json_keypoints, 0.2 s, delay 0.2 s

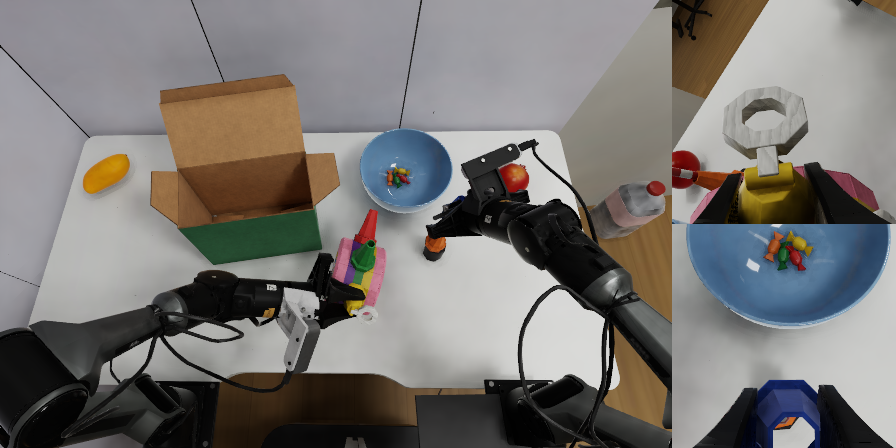R 310 -186 226, 55 21 -81, 36 -93 1, 27. L 158 -9 187, 3 -91 -41, -66 29 -69, 28. Camera 1 -3 862, 41 3 -91, 0 -100 -4
{"right": {"points": [244.5, -210.9, 323.2, 301.8, -164.3, 225.7, 318.7, -208.2, 226.0]}, "left": {"points": [153.4, 100.3, 236.5, 141.6, -2.3, 170.8, 173.4, -16.0, 203.9]}}

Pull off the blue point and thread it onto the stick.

{"right": {"points": [244.5, -210.9, 323.3, 306.6, -176.9, 225.8, 313.8, -195.5, 226.0]}, "left": {"points": [156.6, 99.2, 241.5, 148.7, -8.3, 188.0, 161.9, -14.3, 201.8]}}
